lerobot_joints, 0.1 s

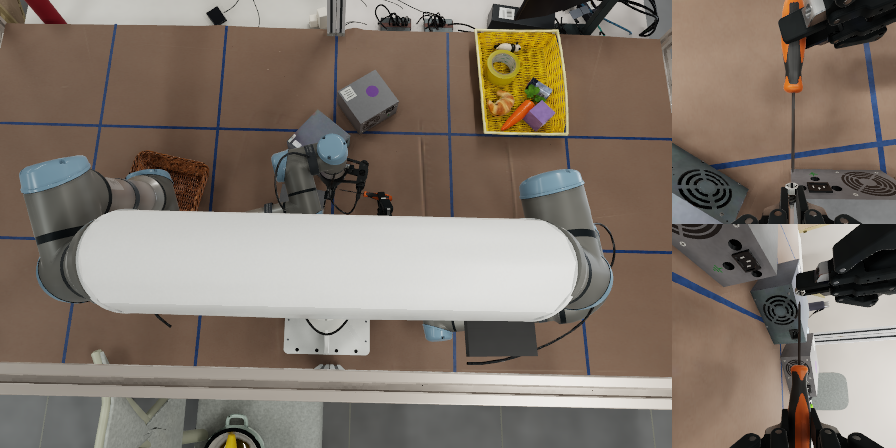R joints -6 -76 98 -52 13 -12, 329 -156 112, 95 14 -29, 30 -4 95, 24. L joints -23 -141 -94 -79 -105 25, 358 -5 125, 1 0 -100, -99 17 -1, 11. Camera -147 -9 1627, 25 -1 -97, 1 -100 1
{"right_j1.pos": -5.7, "right_j2.pos": -75.6, "right_j3.pos": 98.1, "right_j4.pos": -51.9, "right_j5.pos": 12.9, "right_j6.pos": -12.5, "right_grip.pos": 27, "left_j1.pos": -23.3, "left_j2.pos": -140.6, "left_j3.pos": -94.3, "left_j4.pos": -79.3, "left_j5.pos": -105.1, "left_j6.pos": 25.3, "left_grip.pos": 13}

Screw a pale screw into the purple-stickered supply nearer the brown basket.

{"right_j1.pos": -5.7, "right_j2.pos": -75.6, "right_j3.pos": 98.1, "right_j4.pos": -51.9, "right_j5.pos": 12.9, "right_j6.pos": -12.5, "right_grip.pos": 0, "left_j1.pos": -22.7, "left_j2.pos": -142.3, "left_j3.pos": -92.8, "left_j4.pos": -79.0, "left_j5.pos": -104.6, "left_j6.pos": 24.9, "left_grip.pos": 0}
